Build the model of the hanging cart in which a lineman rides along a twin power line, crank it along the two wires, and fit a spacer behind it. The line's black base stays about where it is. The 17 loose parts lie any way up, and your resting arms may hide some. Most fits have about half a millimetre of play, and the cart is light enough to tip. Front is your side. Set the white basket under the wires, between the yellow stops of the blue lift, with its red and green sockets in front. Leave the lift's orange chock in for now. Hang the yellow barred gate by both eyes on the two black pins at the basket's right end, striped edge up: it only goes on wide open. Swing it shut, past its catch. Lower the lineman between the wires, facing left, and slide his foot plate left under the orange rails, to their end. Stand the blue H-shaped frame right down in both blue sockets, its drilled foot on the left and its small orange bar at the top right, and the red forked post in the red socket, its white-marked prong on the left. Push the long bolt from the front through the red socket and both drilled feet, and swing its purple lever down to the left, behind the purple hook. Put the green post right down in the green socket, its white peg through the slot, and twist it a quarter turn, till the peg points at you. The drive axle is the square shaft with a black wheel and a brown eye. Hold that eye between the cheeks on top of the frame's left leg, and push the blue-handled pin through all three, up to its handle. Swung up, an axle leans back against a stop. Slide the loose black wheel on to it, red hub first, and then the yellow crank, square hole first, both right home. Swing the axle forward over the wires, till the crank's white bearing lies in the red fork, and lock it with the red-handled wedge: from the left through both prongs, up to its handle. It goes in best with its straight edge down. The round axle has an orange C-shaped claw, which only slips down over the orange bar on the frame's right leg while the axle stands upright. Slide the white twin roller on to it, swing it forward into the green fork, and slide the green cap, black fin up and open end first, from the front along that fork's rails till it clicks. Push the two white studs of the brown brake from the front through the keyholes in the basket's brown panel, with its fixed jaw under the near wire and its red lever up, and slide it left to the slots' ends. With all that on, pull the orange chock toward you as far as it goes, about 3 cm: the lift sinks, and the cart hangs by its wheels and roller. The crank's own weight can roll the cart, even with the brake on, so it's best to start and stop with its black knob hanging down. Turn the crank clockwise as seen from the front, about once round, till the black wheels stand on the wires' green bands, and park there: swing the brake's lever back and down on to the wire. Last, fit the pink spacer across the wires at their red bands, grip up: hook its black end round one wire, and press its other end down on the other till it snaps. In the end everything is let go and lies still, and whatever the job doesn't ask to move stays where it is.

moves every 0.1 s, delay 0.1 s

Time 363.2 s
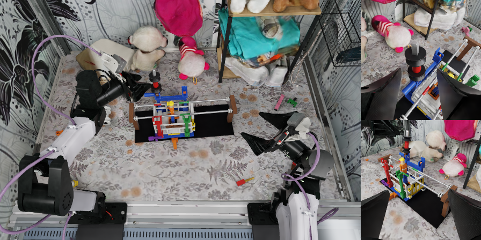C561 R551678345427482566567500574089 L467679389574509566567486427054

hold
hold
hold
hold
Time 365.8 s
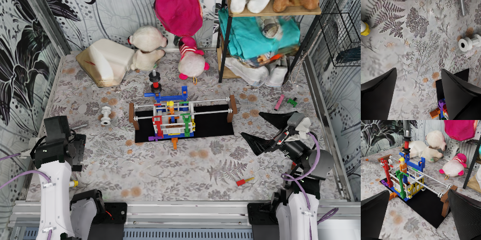C561 R551678345427482566567500574089 L406713333462587531504468595068

L452540444473459506500
L464532456478469505500
L473527466483476505500
L481517479489485505500
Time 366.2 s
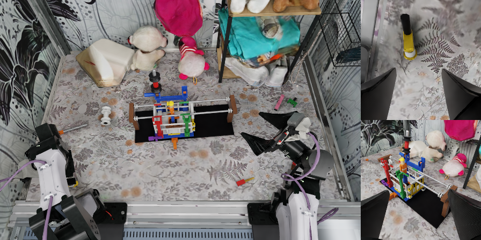C561 R551678345427482566567500574089 L394726319458590491467494594069

L486511485492490505500
L489505489494493505500
L492503491495496504500
L494501491495496504500
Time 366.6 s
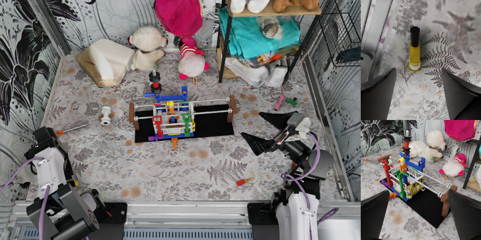C561 R551678345427482566567500574089 L391730316458589484459497591069

L495501491494497503500
L496500490494497503500
L496500490494497503500
L497500491494498502500
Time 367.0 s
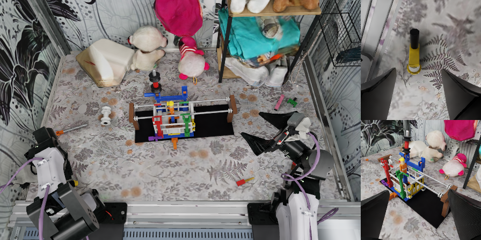C561 R551678345427482566567500574089 L391730316457589483458497591069

L498500493496499501500
L500500496497499501500
L501499498
L501500498
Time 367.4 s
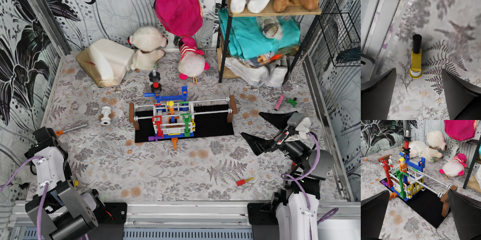C561 R551678345427482566567500574089 L389730315455587479456498590069

hold
hold
hold
L498503502500504500487
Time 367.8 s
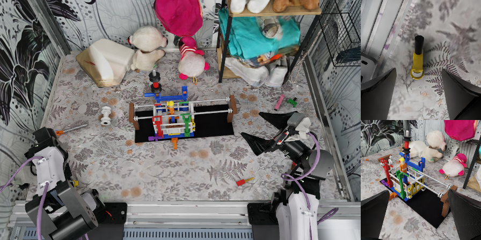C561 R551678345427482566567500574089 L389730314455586478455499589069

L494506502500506501487
L489513500499507502468
L486519499499508503477
L485520498499505502484
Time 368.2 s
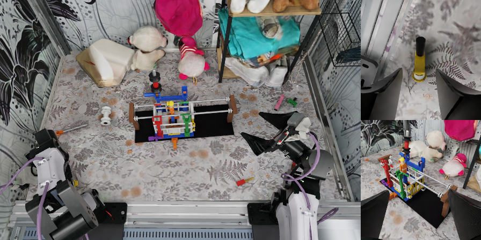C561 R551678345427482566567500574089 L389732313455586478458501591043

L486519499500503502500
L488513501
L490509502502502502500
L492504504502502502500
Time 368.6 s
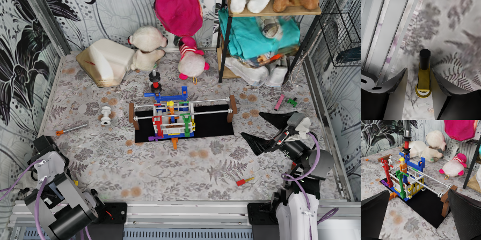C561 R551678345427482566567500574089 L387738310455586476459504591035

L493501505502502502500
L495500504
L496500504
L496500503
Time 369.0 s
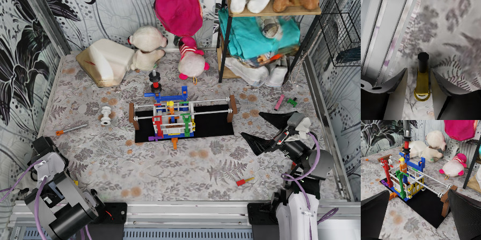C561 R551678345427482566567500574089 L386739311454586477460503592035

L496500503
L497500503501501501465
L498500502501500500465
L499500501501500500479
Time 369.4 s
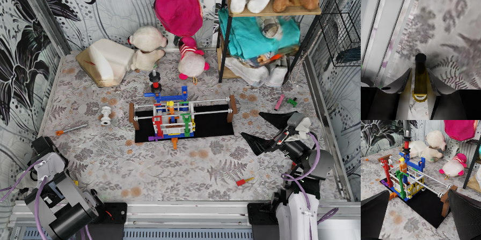C561 R551678345427482566567500574089 L386739311453586478461502592016

L500500500500500500484
L501500500500500500484
L501500501500500500484
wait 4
L504496497499500498490
L507491494498500497490
L515476504501506493490
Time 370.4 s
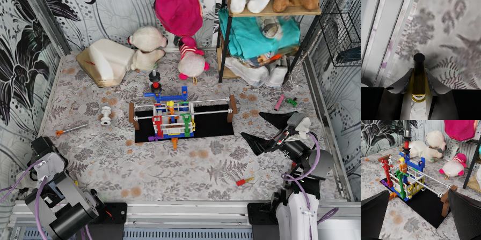C561 R551678345427482566567500574089 L385739311453586478461502592016

L521460516507512490490
L531446539515525489490
L542442554521535488490
L554446558521543488490
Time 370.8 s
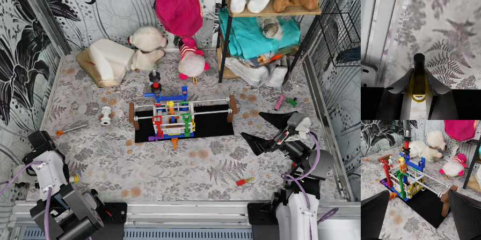C561 R551678345427482566567500574089 L390728317455589490472497596016

L558449556520546488490
L559449555519548490490
L559447556520550492490
L560444559523552494490
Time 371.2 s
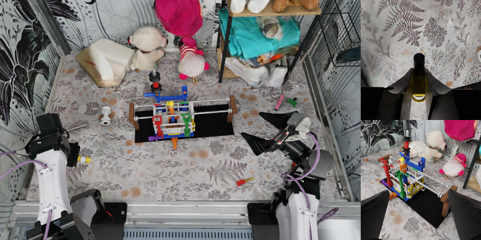C561 R551678345427482566567500574089 L405714334466591525515479597016

L561442561526553496490
L561440564529554498490
L562438566530555499490
L563435566533555500490
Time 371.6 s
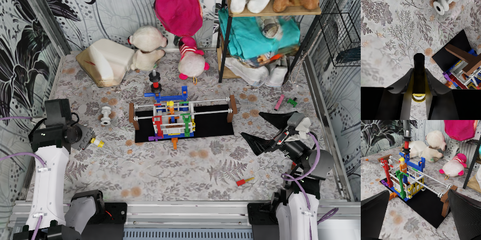C561 R551678345427482566567500574089 L421701348489584552556462573016

L565432566535556500490
L566430564537556501490
L568428562539557501490
L569427560542557502490
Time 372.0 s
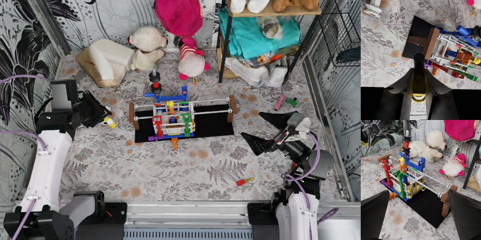C561 R551678345427482566567500574089 L437689365519571568581450530016

L569427557544557501490
L570427554545557501490
L569426552546556500490
L566430547545553500490
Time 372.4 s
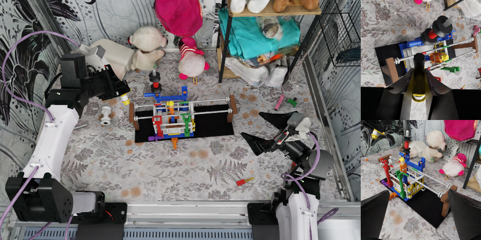C561 R551678345427482566567500574089 L454677383552552568583450475016

L563434541543549499490
L555442534538541498490
L548447528534535497490
L539458522529527497490
